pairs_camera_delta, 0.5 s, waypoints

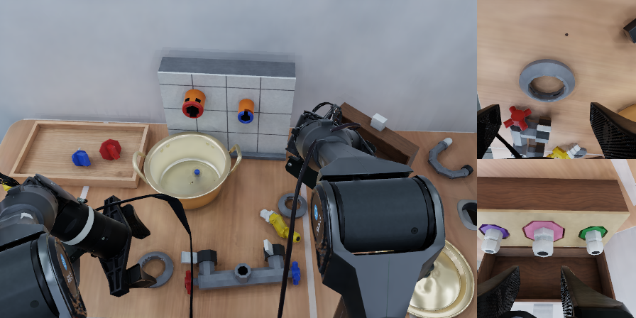R 217 -16 787, 51 7 86, -70 -55 46, 40. L -158 163 706, 45 47 76, -25 -75 61, 87. Camera 702, 0 -64 -77

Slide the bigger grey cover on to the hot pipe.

R: rotation rx=+0.0 ry=+0.0 rz=-0.1 grip=+1 | L: position x=+10 y=+22 z=+31 rotation rx=+0.0 ry=+0.6 rz=-0.5 grip=+1
